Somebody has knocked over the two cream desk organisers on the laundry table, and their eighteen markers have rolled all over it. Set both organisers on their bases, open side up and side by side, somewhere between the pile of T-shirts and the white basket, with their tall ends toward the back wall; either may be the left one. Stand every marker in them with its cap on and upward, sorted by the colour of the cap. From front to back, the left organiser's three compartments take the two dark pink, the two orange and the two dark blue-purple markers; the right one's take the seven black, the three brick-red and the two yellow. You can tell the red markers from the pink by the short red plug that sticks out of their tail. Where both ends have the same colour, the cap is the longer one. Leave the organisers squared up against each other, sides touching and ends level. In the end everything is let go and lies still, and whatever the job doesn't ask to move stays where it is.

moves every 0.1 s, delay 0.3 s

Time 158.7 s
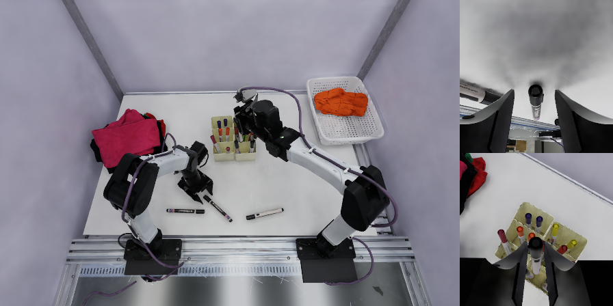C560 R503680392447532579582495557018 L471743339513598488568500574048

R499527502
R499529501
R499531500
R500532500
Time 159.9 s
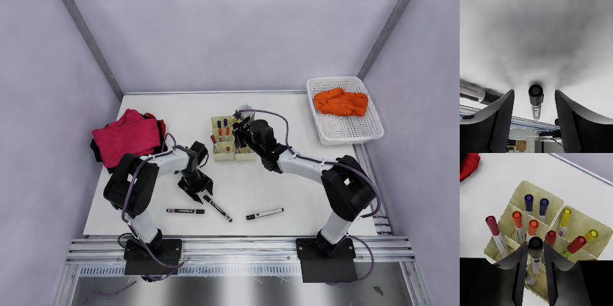C560 R501701393446530579582495558018 L471743339513598488568500574048

R503509497
R502508498
R502506499
R502504500
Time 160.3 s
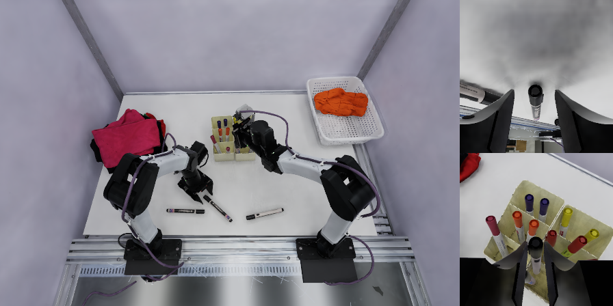C560 R501701393446529579582495558018 L471743339513598488568500573048

R501503500
R501503499
R501502499
hold
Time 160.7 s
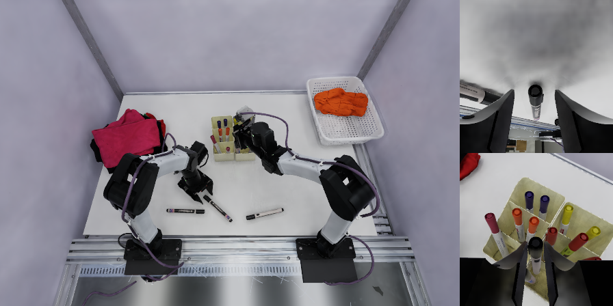C560 R501702393446529579582495558018 L471743339513598488568500573048

hold
hold
hold
R501500500499501500514 L500500500500499500460
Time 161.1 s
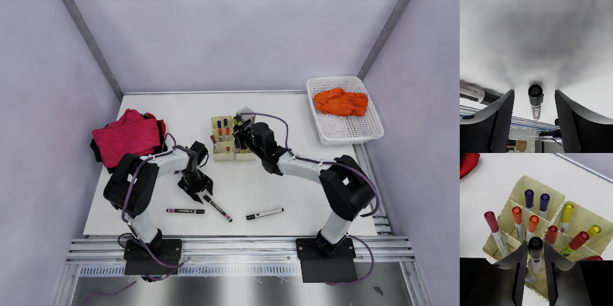C560 R501703392446529579582495558018 L471743339513598488568500573048

R501500500499501500506 L500500500500500500460
L500500500500500500465
R501500500 L499499500500500500484
R501488500 L500486500501500500484
R501477499 L500473499501501500484
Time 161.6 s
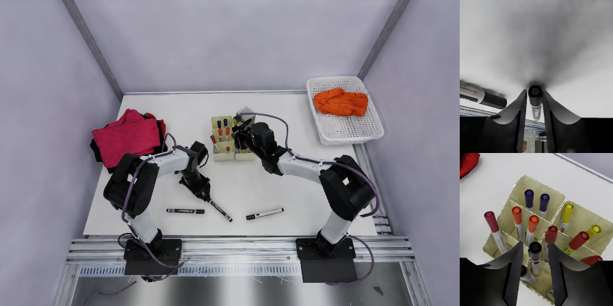C560 R501703392446529579582495558026 L471743339513598488568500573018

R518463490498503499500 L505460498512512497490
R533445481498506501500 L512450498523523493490
R557442476496512501500 L521440500534533491490
R574451476494517501500 L524439497538538492490
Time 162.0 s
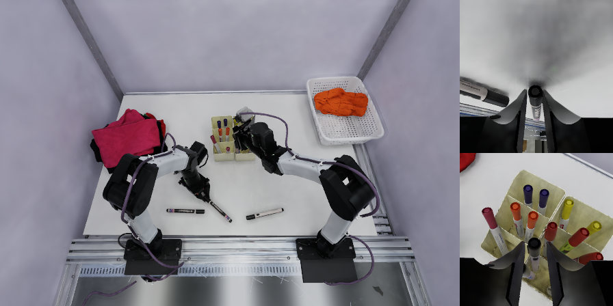C560 R502704392447533578582495557024 L471741338513598488568500573018

R589478480488522499505 L525441500540539496490
R594502481483523496505 L525442506542538498490
R593517478480523495506 L529439516545536499490
R591520476480522495500 L533430526549534499490
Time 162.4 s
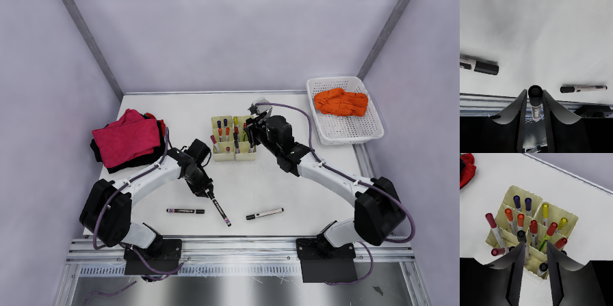C560 R516683386454529584587497549024 L478723336524596512585473545018

R590517475481521497505 L539421539553532498490
R589514474482520497500 L541415545556531498490
R581512474483517499500 L542413555558528499490
R570509475485514499500 L543410561560526499490
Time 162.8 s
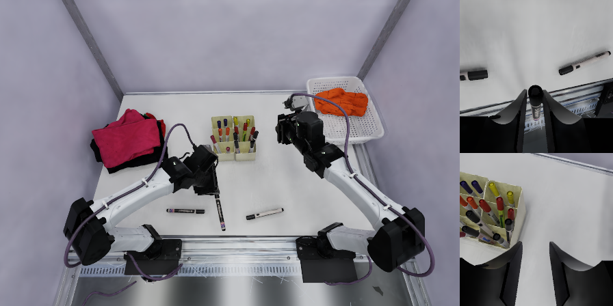C560 R545681383476540588596499526031 L485710335534588534593464497018

R549503479488508500500 L544409572560522499490
R533496484492503500500 L545410579559518499490
R514492489496499501500 L544417587549513498490
R504492492499497501500 L542420591541509497490
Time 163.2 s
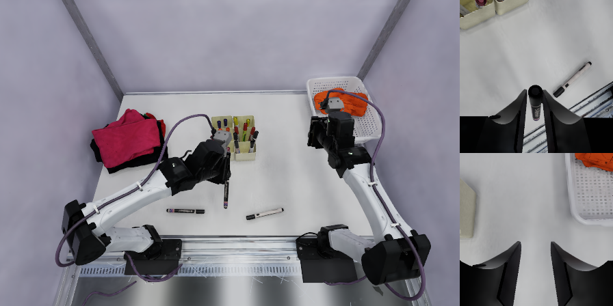C560 R573685377499554584600499501034 L496692346549566557585477453018

R497492495500496501500 L536428592530504494490
R497491496501497501500 L534437586522503493490
R498491497501497501500 L529455564515503493490
R498491497 L524467547511503493490
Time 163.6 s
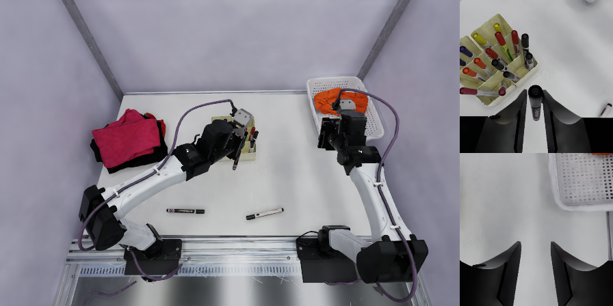C560 R580686375502559581600499498034 L508679370556545569577502437018

R499491498 L515474525509503494490
R499492499 L511471514508502493490
R499496500 L507466510509501492490
L506464510509500492490
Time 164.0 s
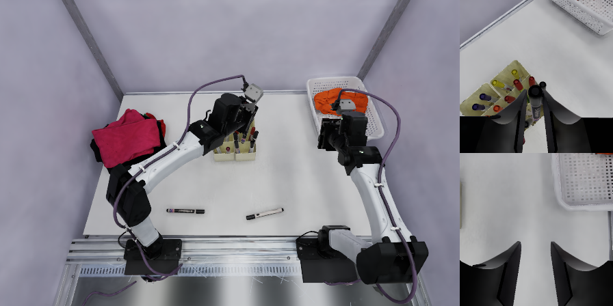C560 R579685374500559581600499500034 L516674388557540572576507435018

L505466510509500492490
L505466510509500492490
L504470509508500493490
L502478507506500495490
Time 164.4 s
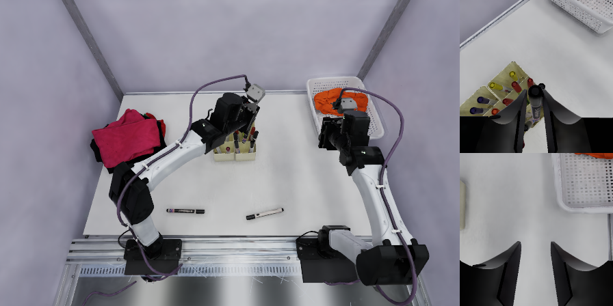C560 R579683374499558582600500501034 L517675389559540571575507434018

L501489504503500497490
L501497501
hold
L500502499
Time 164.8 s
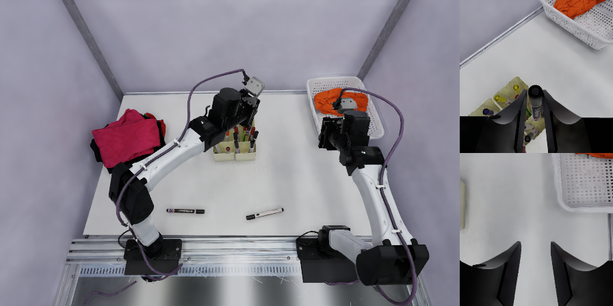C560 R579684374499558582600500501034 L518667391561531573575507435018

L500502499
L500502499
L500503499
L500502499
L500503499
L500502500
L500502499
L500502500
R490505492497494496500 L500502500
R480511484494488492500 L500502500
R460522468488477485500 L500502500
R447530453484468479500 L500502499
R442538442480463473500 L500502499
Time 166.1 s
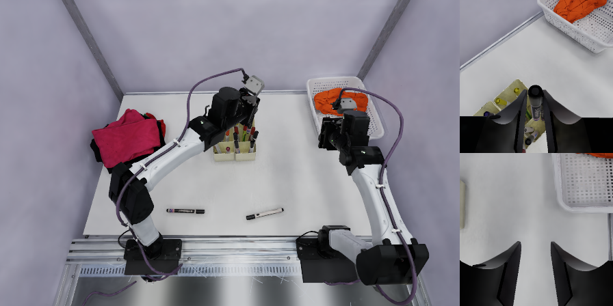C560 R578684373498559581600499503034 L518666392561530573575507435018

R446544437478462469500 L500502500
R452550436477463466507
R456552438477463465507
R458550441478463464507
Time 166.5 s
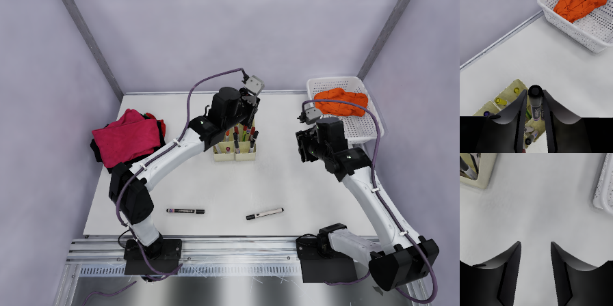C560 R557689362481569570591486539034 L518666392561530573575507435018

R458545444480462465500
R458542447481461466505
R459542449482461467500
R463545452482460467500 L500511500500500500508
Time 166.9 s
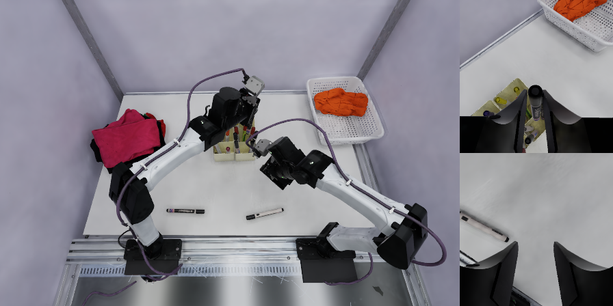C560 R537705343480589541557477578041 L518667392561530573575507435018

R465547453481459468500 L500521500
R477547463482464472500 L500535500
R488545471483468476500 L500546500
R503535482488480484500 L500545500
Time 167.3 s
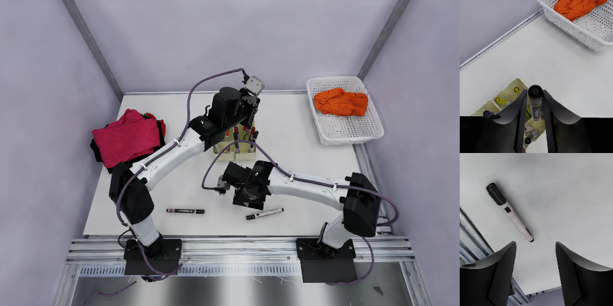C560 R518720328497598519512482598045 L518667392561530573575507435018

R509527490493488490500 L501538502503500498500
R510520494496494494500 L502529503504500497500
R511521494498496495500 L502526503504500497500
R513522494498497494500 L501523503503500497500
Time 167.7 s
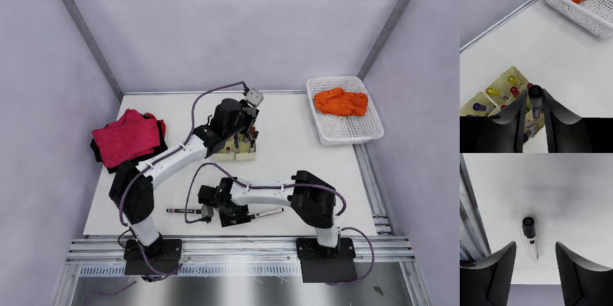C560 R510734321513599506481496598045 L518681391560534572575507434018

R515521493498498494500 L500523503503499497500
R514514494498498495500 L500524503503499498500
R514509494498498495500 L499526503
R514506493498498494500 L498527503
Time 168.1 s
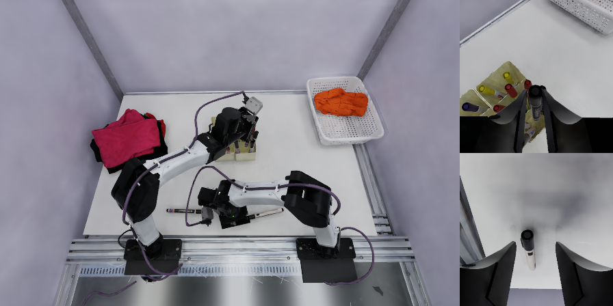C560 R510739321513599506479497598045 L518689391561533572575507434018

R515505493498499494500 L497527503
R516505493497499493500 L497525503
R516505493497499493500 L497523503
R515504493498499494500 L496516502
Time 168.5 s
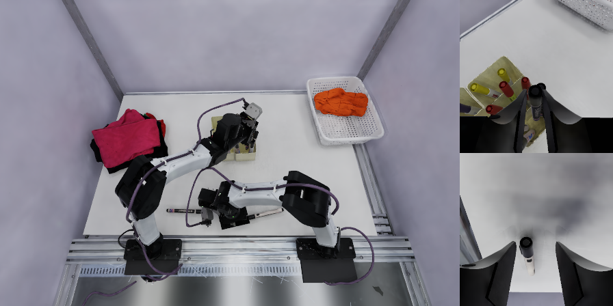C560 R509741321511599506478496598045 L519696392561532573575507434018

R512503494498499495500 L496510501
R508500497499499497500 L496505501
R504498499 L496504500
R502498499 L495506499
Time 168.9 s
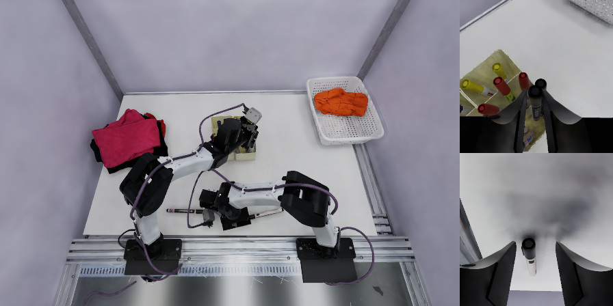C560 R511742320514599505478498598045 L519702392561532573575507434018

R502499499 L495507499
L495506499
L497502500
hold
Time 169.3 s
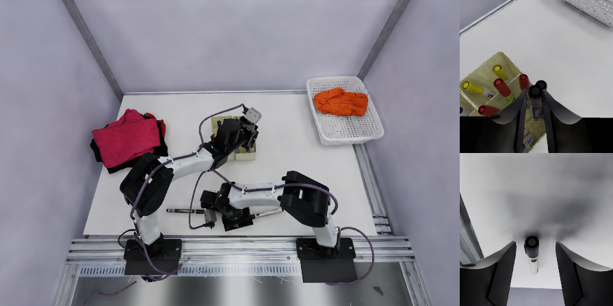C560 R513742320516599505477499597045 L519702392561530573575506435018

L499498501
hold
hold
hold
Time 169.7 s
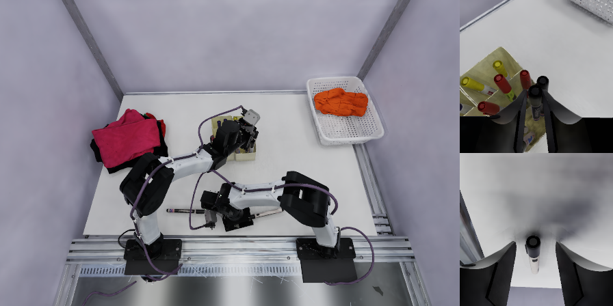C560 R513743320517598504477500597045 L518703392561530573576506435018

R499499501
R499499501 L500500499500500500514
R499499501 L500500499499500500507
R498499501
R499499500
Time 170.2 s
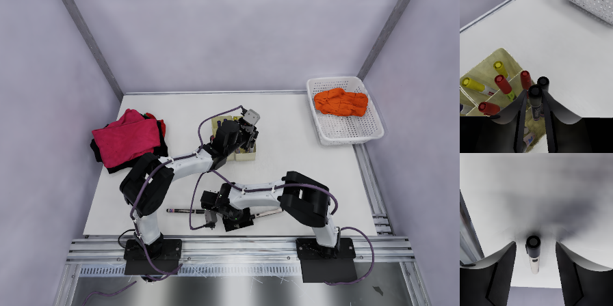C560 R513743320517598504477500597045 L518703392561530574576507435019

R499498500500500500460 L498490497
R499498500500500500460 L495480495
R499498500500500500468 L477469487498496500500
R498498501500500500483 L458457480497492500500
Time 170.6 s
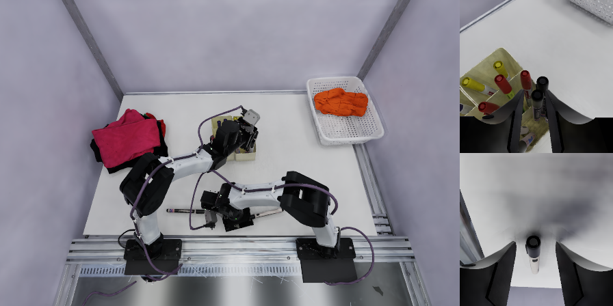C560 R513743320517598504477500597039 L518703392561530574576507435025

R498485501500500500483 L437456477495486500500
R499472500500500500483 L422466477491482500500
R493451507505507511490 L415487479487479502500
R487433514510513523490 L412505479484478504500
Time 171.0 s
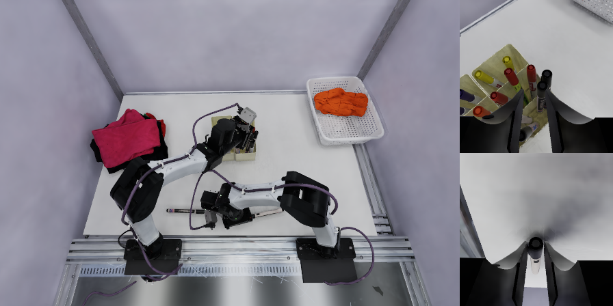C560 R514743319517598504477500597017 L512695389559531575577507437025

R483424523515520534490 L413514478482478505505
R481424531518525540490 L414515477482479504505
R482434540519529541490 L414513477483479503507
R481443545520530542490 L414513476483479503500
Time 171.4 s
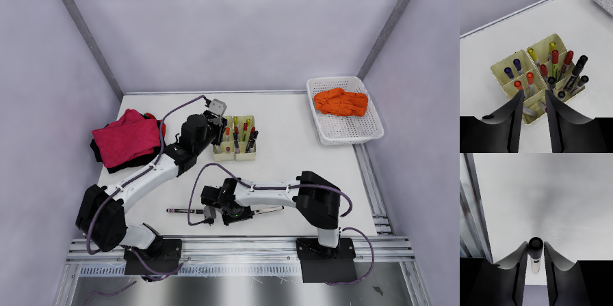C560 R512729320506600507481494598017 L486683385543533584588503453026

R479447551520531543490 L416514474483480502505
R477444555521531546490 L419515474482481502500
R476437562523532548490 L427513474483484501500
R476432567524532550490 L436510476484487500500
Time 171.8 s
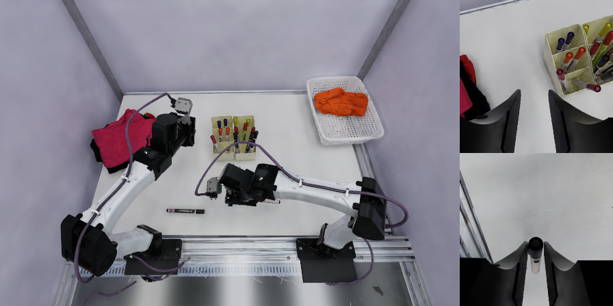C560 R509708328471592526510476597017 L458682381521542588597501476033

R478427573524532552490 L455503480488492500500
R482424578524532553490 L470496485492496500500
R487422584523529549490 L489493489496501499500
R492420586522525545490 L499493493498503499500
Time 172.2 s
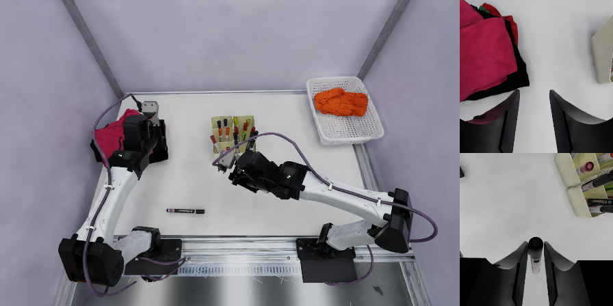C560 R507693342450569551545471584017 L431686376500555584600501499035

R496428585517517534490 L503492495499503499500
R498439583513511523490 L505491497500503499500
R494453566510504516490 L504491497
R491466549509500513490 L504490498
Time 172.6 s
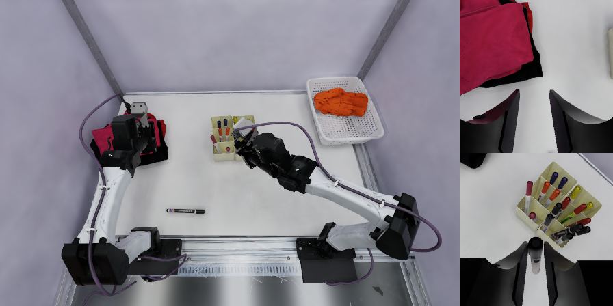C560 R506678363446539575574480564017 L425687373497559581600501503035

R489476527508498510490 L503491499
R489479518507498509490 L502494499
R490476514508499508490 L501499499
R492473514508500508490 L501502499
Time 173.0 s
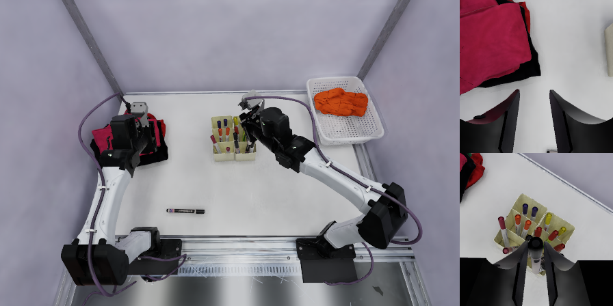C560 R508672381450531581581486556017 L426685373499559581600500501035

R493473514508500508490
R494473514508501508490
R495477513508501507490
R496483509506501506490
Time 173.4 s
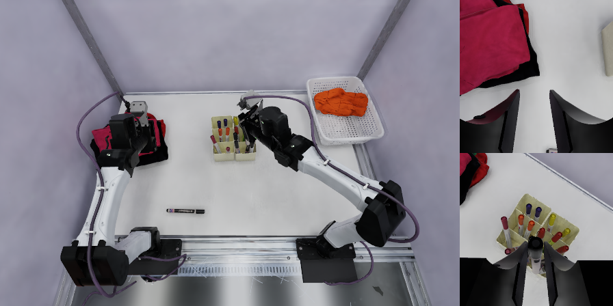C560 R507672382447532579580487558017 L426684373500559581600500500035

R497487506505500505490
R498491503503500503490
R499494502
R500498500
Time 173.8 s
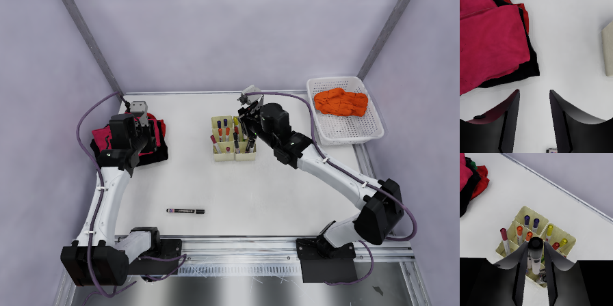C560 R506668385447525581581488557017 L426684373500559581600500500035

hold
R500502499
R500502499
R500502499
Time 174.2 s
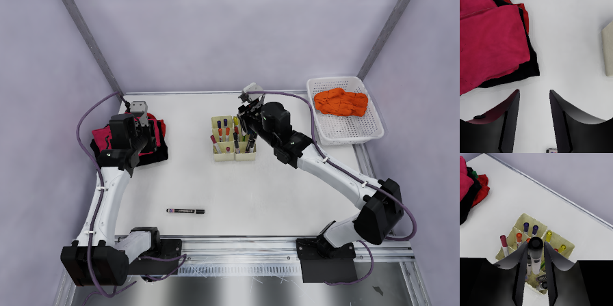C560 R505666386446522582581488557017 L426684373500559581600500500035

R500502499
R500502499
R500502499
R500502499
R500502499
R500515499499500499508 L507507492497505504500
R500528499 L515513484493511507500
R500543499 L529526468486522514500
R500555499 L539538454479530520500
R499551500 L543549444473536525500
R498541501 L540553440471538529500
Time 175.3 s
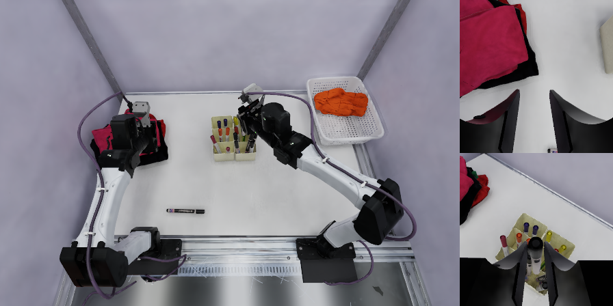C560 R505668386446522581581488557018 L429684372503559581600503495035

R498530502503500503500 L534555440470538531506
R498524501504500503500 L530556440469538532506
R499524500504500503500 L526557442469537533507
R499526499503500502500 L524556443470538534500
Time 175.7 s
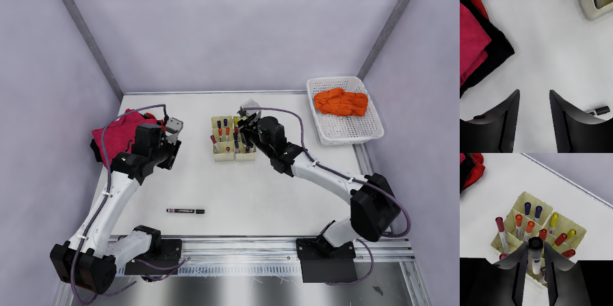C560 R506685385447527581581488557018 L446693358517574565588518456036

R500528498 L521554445471538534505
R500528498 L519553447472538533500
R500526497 L515554452473537533500
R500525496 L513553456474537531500
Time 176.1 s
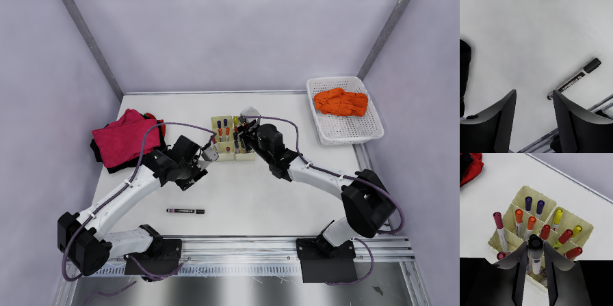C560 R505692386447525581581488557018 L460708343515592536555523420044

R500516497 L506549467479531526500
R500509497 L501544476483524520500
R501504497 L497533487489514512500
R501503496 L495529491493508507500
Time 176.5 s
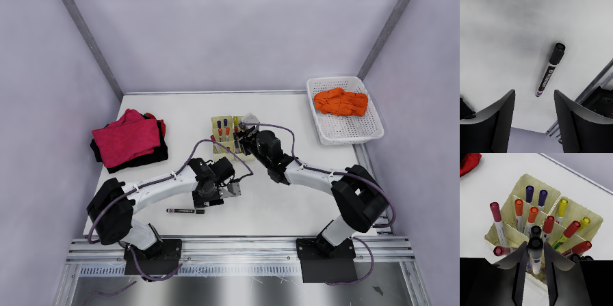C560 R505700386447525581581488557018 L469725330494599510513511402046

R502506495 L492526492495504505500
R502506496 L491524492495503504500
R502503498 L492521492495502504500
L492518492495501504500
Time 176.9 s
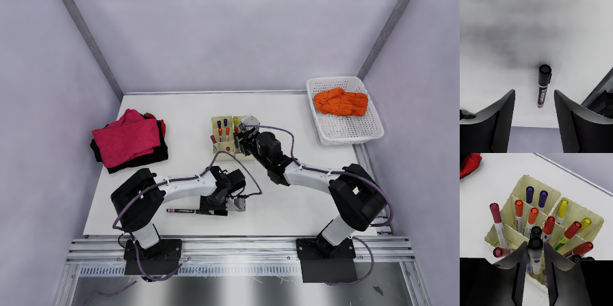C560 R505700386446522581581488557018 L471736328485599504498504400046

L491513491495501505500
L490509491495501505500
L489506490495501505500
L487505489495501506500
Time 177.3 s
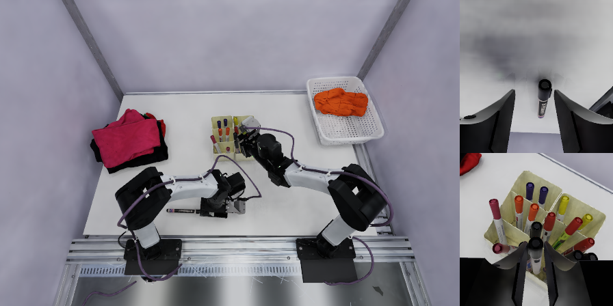C560 R505701385446523581581488557018 L471741328486599504497504400046

L487505489495501506500
L486505489494501506500
L489504490495501505500
L491502492496500505500
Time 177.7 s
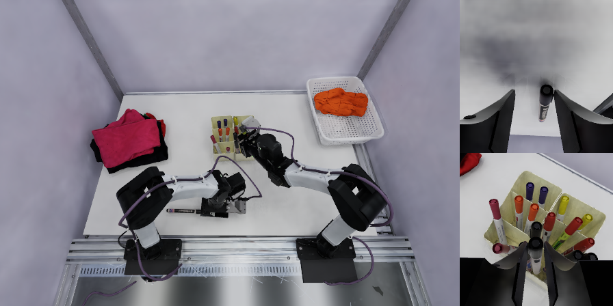C560 R506701385446522581581488557018 L471742328487599505497504400046

L493500494497500504500
L495499496498500503500
L497498498
L499499499
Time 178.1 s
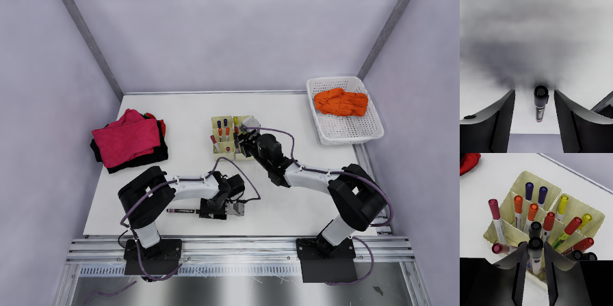C560 R506701385447522582582488557018 L469743327483599502496501400046

hold
hold
L502499501
L502499501
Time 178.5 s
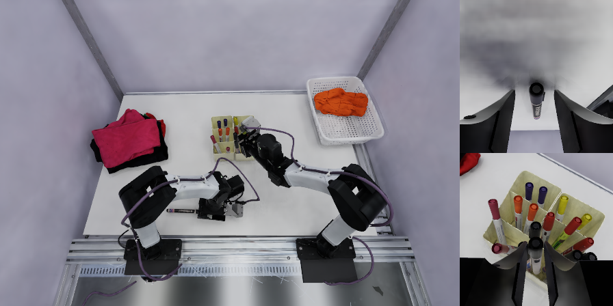C560 R506701385447522582582488557018 L468743326481598500496499400046

L502499501
L502499501
L501499501
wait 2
R500500499500500500514 L501499501501500499460
R500500499500500500506 L501499501501500499460
L501499501501500499467
L501499501501500499484
R502490497 L501486501501500499484
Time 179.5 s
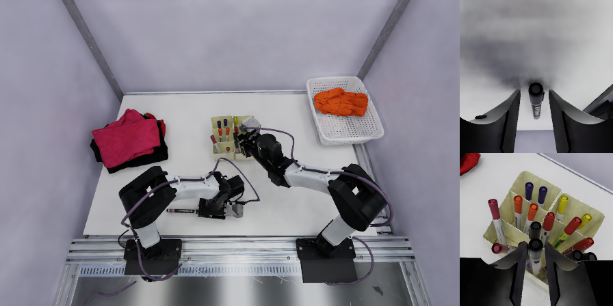C560 R506701385447522582582488557024 L468743325481598500496499400026

R504480495 L501473501501500499484
R522470491497503501500 L504449501505496490490
R538463490495507501500 L508429501509491481490
R559470497491513501505 L511422502513485469490
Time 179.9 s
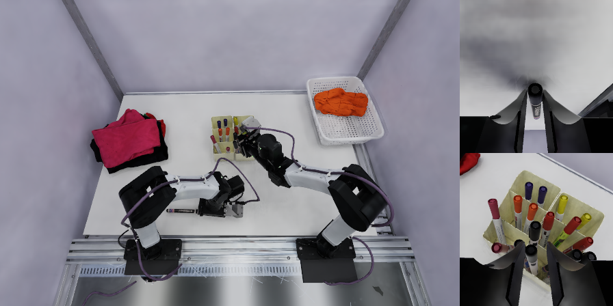C560 R506701385447523582582488557024 L468742325481598500496499400018

R575482506486518501505 L513424503515481462490
R582499514482521500507 L516434509515478459490
R581509515479520500500 L520441516515476458490
R571510512481516501506 L528445525516476456490
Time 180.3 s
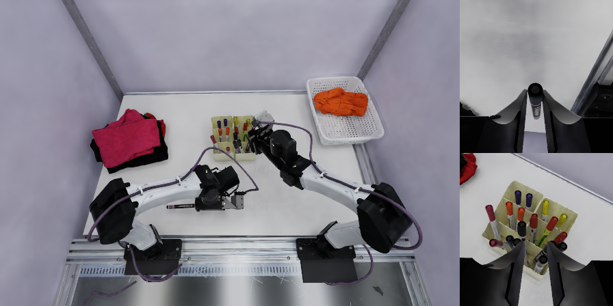C560 R518687382452521585585490551026 L471722326503599510503510401018

R564507509483513502500 L536445534518476453490
R545502505487508503500 L542443544519476451490
R530498503491504503500 L546440553520476449490
R512496501494500504500 L551436564521476449490
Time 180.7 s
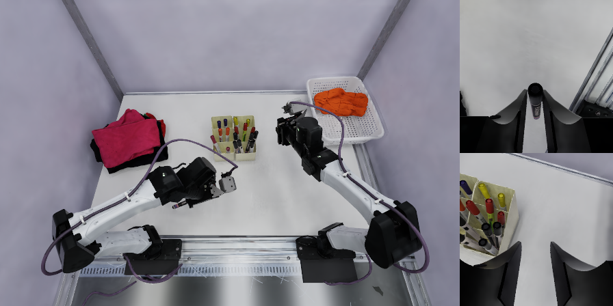C560 R546687388475535590596494529034 L474703329537588530529520406018

R502496501497498504500 L554432571522477449490
R497494501498498503500 L555429578521479452490
R496492502500498503500 L554429583521480455490
R497492503500499503500 L551432586518485465490
